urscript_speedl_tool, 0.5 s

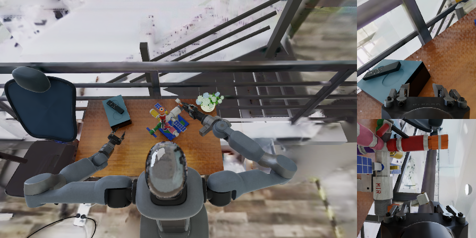R 27 1096 695, -70 21 68, -15 -98 14, 39. L -397 1302 623, 22 42 88, 79 46 -41, 49. Camera 1370, 0 88 48, 100 0 0

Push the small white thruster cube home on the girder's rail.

speedl(in_tool([0.002, 0.000, -0.050, 0.00, -0.01, 0.00]), a=5) # right
rq_move(132) # right
speedl(in_tool([0.000, 0.000, 0.000, 0.00, 0.00, 0.00]), a=5) # left
rq_move(131) # left
